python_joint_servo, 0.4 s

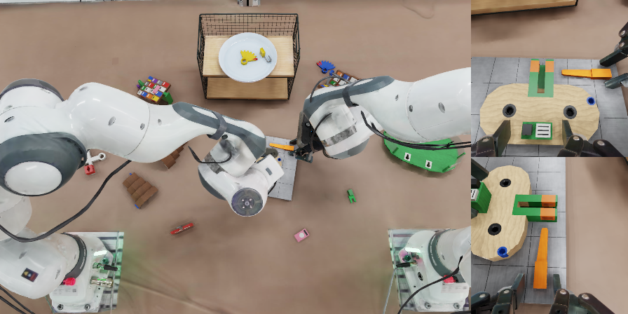R joints 38 20 10 -137 104 166 -134, 344 -140 25, 10 50 -86, 98 -18 1, 35. L joints -29 33 -41 -123 83 136 -123, 274 -9 51, 52 -8 -85, -16 -99 0, 59. Camera -41 28 1065, 32 2 -95, -1 -100 -3
right.servo_j([0.668, 0.356, 0.179, -2.387, 1.809, 2.905, -2.342])
right.gripper.move(0.035)
left.servo_j([-0.508, 0.568, -0.719, -2.146, 1.452, 2.365, -2.143])
left.gripper.move(0.059)

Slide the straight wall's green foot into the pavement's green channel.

right.servo_j([0.664, 0.339, 0.181, -2.401, 1.797, 2.904, -2.328])
right.gripper.move(0.036)
left.servo_j([-0.503, 0.564, -0.728, -2.150, 1.442, 2.363, -2.140])
